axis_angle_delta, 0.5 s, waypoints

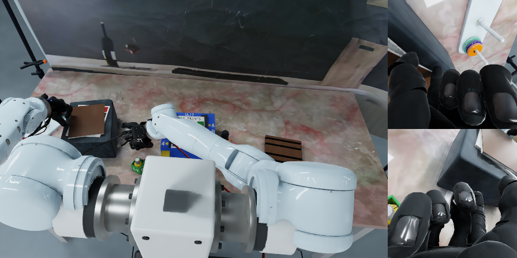R 435 260 118, 23 97 0, 0 0 100, 28, tips -32 -123 202, -7 -160 190, -7 -127 124, 12 -123 117, 18 -112 91. L 453 485 126, 6 -21 -98, 97 26 0, 33, tips -12 126 211, 6 157 201, 4 121 123, 13 120 110, 28 119 94. Camera -191 -32 915, 64 2 -77, 7 -100 3

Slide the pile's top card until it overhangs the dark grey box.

right position: 0.0 0.0 0.0; rotation: -0.60 -0.72 0.34 0.1; gripper: 2.6; thumb: 0.0 0.0 0.0
left position: 1.2 -4.2 0.0; rotation: -0.07 0.23 -0.97 0.2; gripper: 3.6; thumb: 0.0 0.0 0.0; index: 0.0 0.0 0.0
